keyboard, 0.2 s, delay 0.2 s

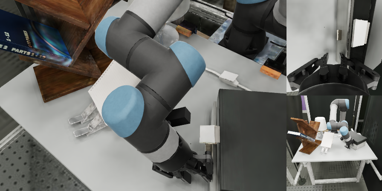R 78 632 251, 48 87 -7, 86 -49 -12, 40. Camera 675, -5 79 61, 100 7 0

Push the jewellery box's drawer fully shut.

> d2
